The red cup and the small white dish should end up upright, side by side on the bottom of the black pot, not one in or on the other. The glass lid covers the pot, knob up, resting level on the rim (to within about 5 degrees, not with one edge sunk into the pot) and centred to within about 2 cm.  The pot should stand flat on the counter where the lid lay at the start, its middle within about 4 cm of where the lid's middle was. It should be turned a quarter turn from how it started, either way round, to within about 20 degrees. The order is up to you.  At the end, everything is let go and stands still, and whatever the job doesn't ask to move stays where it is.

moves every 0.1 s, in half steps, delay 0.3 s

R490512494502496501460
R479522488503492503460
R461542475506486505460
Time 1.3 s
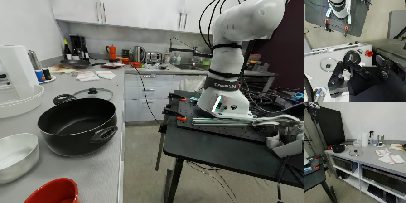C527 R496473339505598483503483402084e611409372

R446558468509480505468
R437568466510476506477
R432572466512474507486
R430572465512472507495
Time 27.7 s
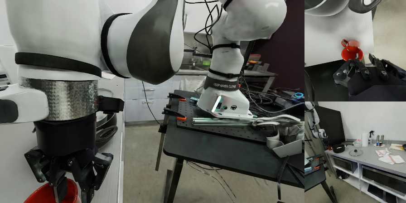C527 R469570275496598480600502490040e517428355

R492520494
R494516495
R493514496
R493512496
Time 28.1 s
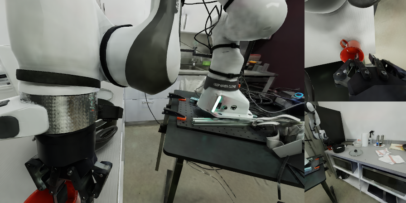C527 R468574274496598479600502491040e515430353

R493512496
R494510498
R494510498
R496508499502504504460
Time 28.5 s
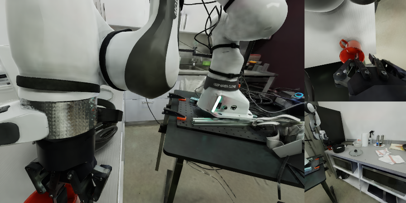C527 R468575274496598479600502491040e514431353

R496506499502504504460
R496506499502502504463
R496504499502502504472
R496504499500502503481
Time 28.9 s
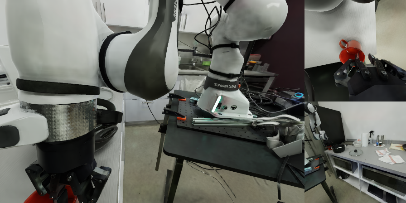C527 R468576274496598479600502490033e514432352

R498504499500502503490
R500502500500502500495
R500502500500502500495
R502502501500502500495
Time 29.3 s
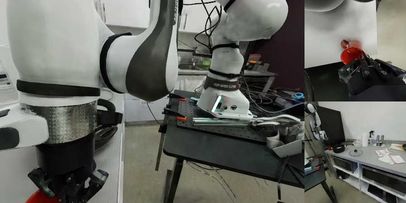C527 R468576274495598480599503490005e514432352

hold
hold
hold
hold
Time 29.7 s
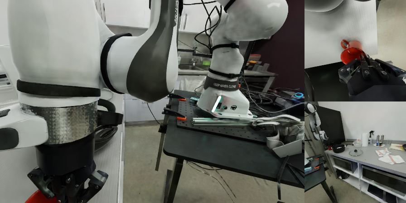C527 R467576273494598480599504489005e514432351

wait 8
R500488503
R502472504
R497432513500498500495
R493392520500496500495
R489354538501494498495
R489332556504492498495
R502370557506492499495
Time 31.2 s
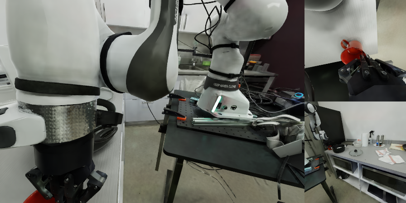C527 R467574272494598479599504488005e515431353

R507378566507490501495
R512382570507488498495
R503398583507484498495
R490416599506482499495
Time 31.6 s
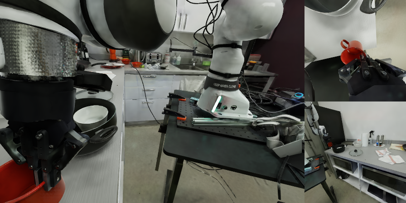C527 R461555275494597477599504489005e521422362

R492442597506484499495
R492470600506482499495
R492488597504482498495
R488496599504480498495
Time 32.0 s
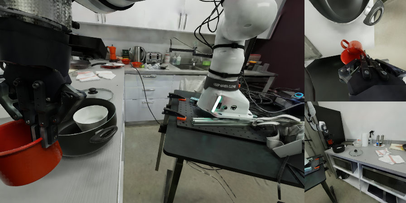C527 R458542284495597477600504494005e528415368

R495494574503484497495
R494494573503484497495
R491494573501482498495
R487496581501482498495
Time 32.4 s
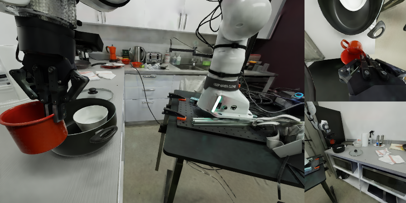C527 R453541298496598479600504500005e531413373

R493496565500484497495
R494496560500486497495
R496498551498486496495
R496498546498486496495
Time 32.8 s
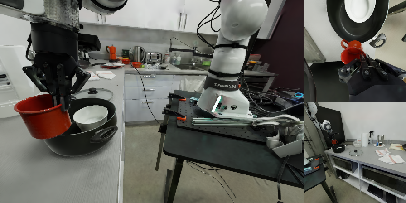C527 R449542309496598480600505505005e531414377

R497496541498486496495
R497496534498488496495
R497492526498488496495
R498492522498490496495
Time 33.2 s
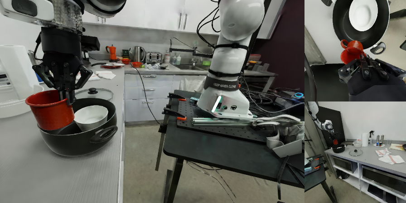C527 R446543318497598480599505509005e531414380

R497490519498490496495
R497490519498490496495
R497492519498490496495
R495492519497490497495
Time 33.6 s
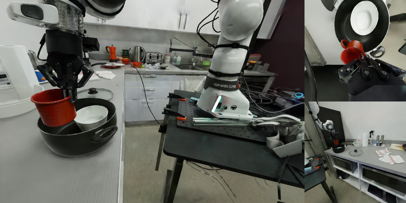C527 R445544322497598480599505512005e531414382

R498492514495492496495
R501490508495492496495
R503490503498494496495
R506488499498494496495
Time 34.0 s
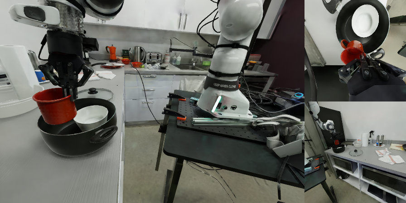C527 R444544324498598480599505514005e530415383

R506488499498494496495
R506486499498494496495
R505488497497494497495
R504488498
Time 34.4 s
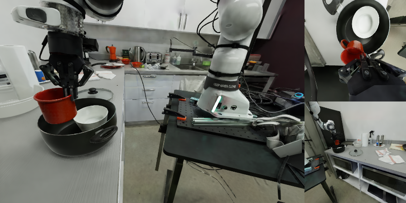C527 R443545326498598480599505514005e530415384

R503492500
R503496503
R502498504
R502498504
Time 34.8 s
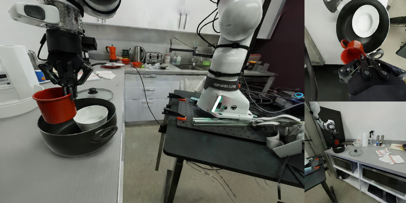C527 R444544325500598479599503517005e530415384

R503498503
R503498503
hold
R503500503
R503500503
R503502503
R504502501
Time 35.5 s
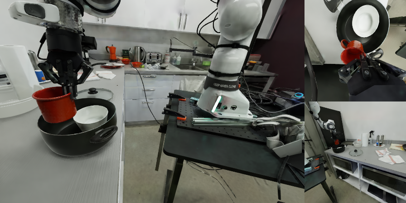C527 R444543325500598478598503517005e530415384

hold
hold
hold
hold
hold
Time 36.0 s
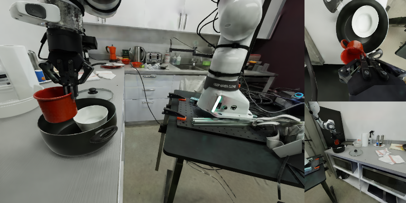C527 R444543325500598479598503517005e531414384

R500516500
R503532500
R503560500
R500586497
R495582493
R493594489
R492596488
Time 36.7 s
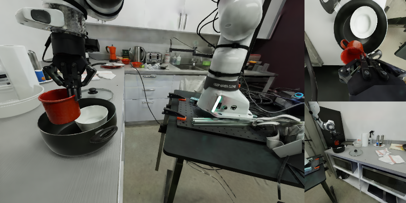C527 R446546327501598479599503517005e530415384

R490582487
R490580487
R487572487
R489572491
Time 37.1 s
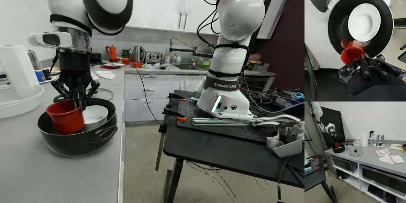C527 R447557328501598479598503518005e524419384

R488566490
R488552490
R488546490
R488542490
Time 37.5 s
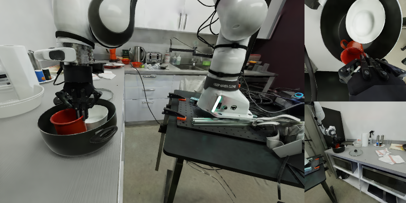C527 R447565328501598479598503518005e520423385

R488542490
R489544488
R491544489
R491544489
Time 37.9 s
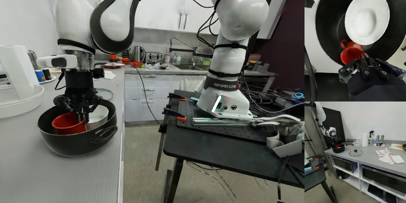C527 R447568328501598479598503518005e517425385

R491542489
R491536489
R492532491
R492528491
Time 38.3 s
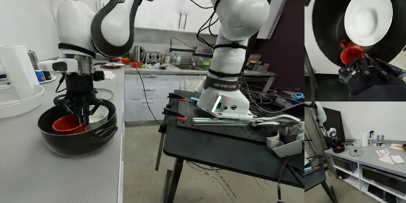C527 R447571328501598479598503518005e516427385

R493528489
R493524489
R495518491
R495510493
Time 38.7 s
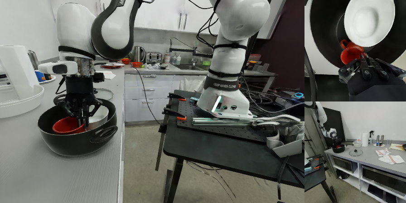C527 R446572328500598479598503517005e515428385

R497502497
hold
hold
hold
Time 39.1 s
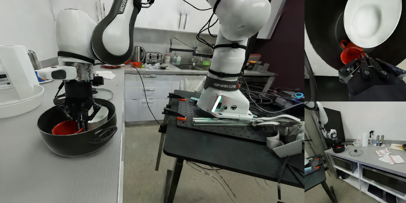C527 R445575327500598479599503517005e513431385

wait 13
R503500500500500500521
R503500500500500500521
R502500501500500500520
R499498504500502500512
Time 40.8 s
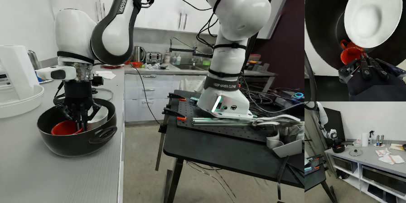C527 R445575327500598479599504517005e513431384

R497498510
R497498510
R496498507
R499496504
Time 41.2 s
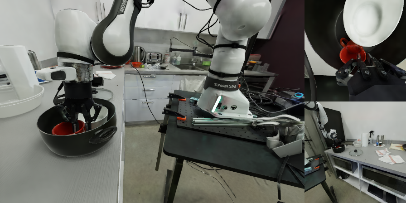C527 R446575326500598479598503517026e512431384

R500496503
R499496502
hold
R500496500
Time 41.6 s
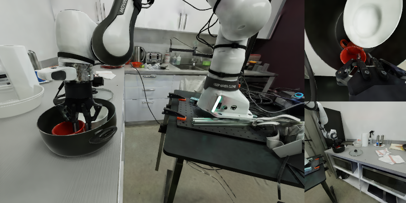C527 R445576327500598479599504517026e512431384

R501480498
R501466498
R500430503
R504400511
R500396544505506497540
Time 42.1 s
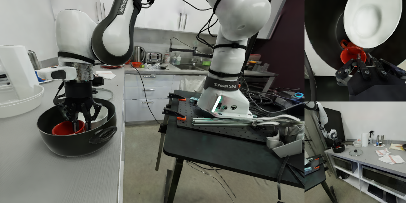C527 R445575326500598478599504516026e513430385

R495404574509510495540
R492434597509514495540
R488460602508516494540
R488480599506516492538
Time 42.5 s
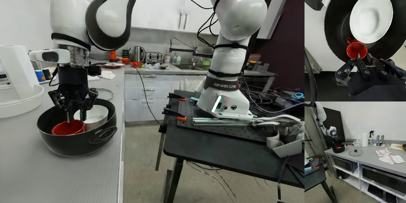C527 R442563328498597478599505512033e518425387

R493490570505510494529
R489492569505510494521
R482490571505512494512
R476486582505516494500
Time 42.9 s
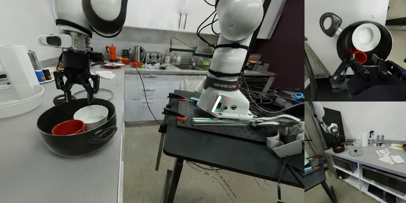C527 R439557343497598482600504502067e524420389

R479486566504512495500
R478490570504514493500
R477494572504516493500
R473496582504518493500
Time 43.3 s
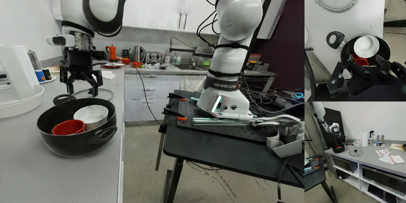C527 R436557354496599485600503494084e525420390

R477496562502514494500
R476502563502516494500
R475508565504518493500
R470512577504520493500
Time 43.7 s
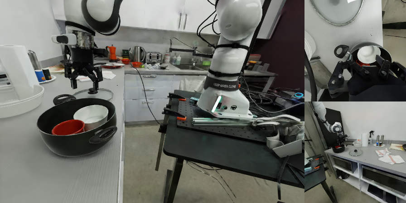C527 R432556365496599488599502486084e526420392

R474514559501516493500
R470518561501516493500
R467522564502518491500
R464524574502520491500
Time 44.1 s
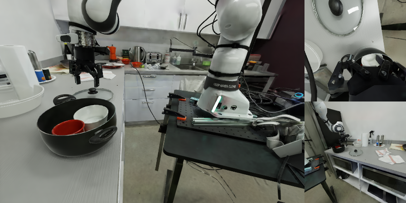C527 R429556377495599490597502477084e525421394

R468522560502514494500
R469526562504514493500
R468528567504516493500
R464530577505518491500
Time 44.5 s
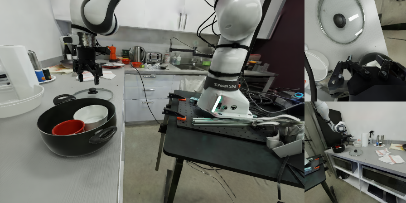C527 R426557387496600492595502468084e524423396

R469526562504514493500
R467528564505514494500
R466530568506516492500
R465532580506518492500
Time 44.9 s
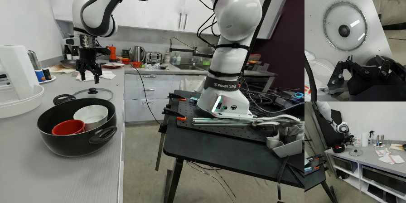C527 R422559398496600494592501460084e521427399

R470528564506514492500
R470530561504512493500
R471528554505512491500
R473528551505510491500
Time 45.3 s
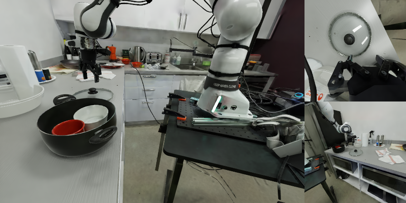C527 R419561409496600496588501452084e519430401

R474526546505510494500
R478524539505508494500
R484522531504506493500
R487520525504504493500
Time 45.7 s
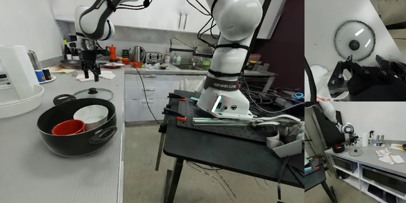C527 R415563417497600497584501446084e516434403

R488520521504504493500
R489520519504502493500
R490520521504502493500
R490520521504502493500
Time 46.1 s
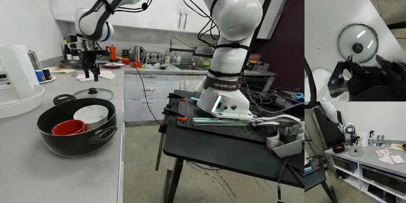C527 R413564422497600498582501443084e515437404

R494518516504502493500
R495518509502502494500
R496516505502500494500
R497516503502500494500
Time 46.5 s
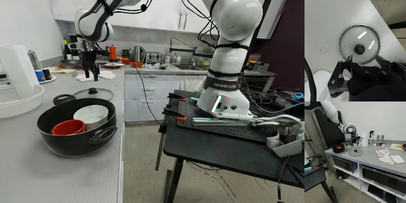C527 R412564424498600499581501441084e514439405

R499514502502498494500
R499514502502498494500
R499514502504498495500
R499510502
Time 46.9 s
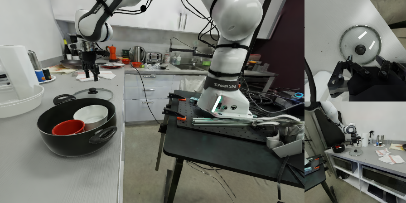C527 R412565425498600499580501440084e513440405

R499506502
hold
hold
R502496501
